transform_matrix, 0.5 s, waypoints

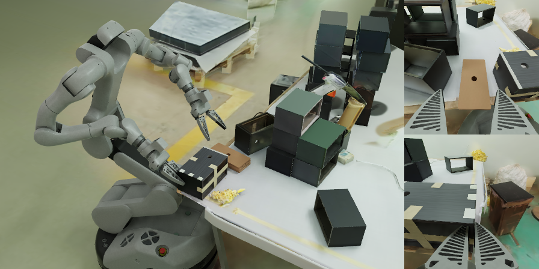R 378 -172 58, 83 -14 -54, -15 -99 1, 11. L 425 145 117, 65 -23 -73, -34 -94 0, 113. Camera 927 -1468 1264, -28 78 -56, 94 34 0
right matrix: 0.538 -0.152 0.829 0.378 -0.071 -0.988 -0.135 -0.172 0.840 0.014 -0.543 0.058; gripper: 0.011
left matrix: 0.681 -0.343 0.648 0.425 -0.250 -0.939 -0.234 0.145 0.689 -0.003 -0.725 0.117; gripper: 0.113

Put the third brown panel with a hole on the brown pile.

right matrix: 0.542 -0.145 0.828 0.380 -0.070 -0.989 -0.128 -0.169 0.838 0.012 -0.546 0.056; gripper: 0.000
left matrix: 0.681 -0.346 0.645 0.423 -0.250 -0.938 -0.239 0.144 0.688 0.002 -0.725 0.119; gripper: 0.114
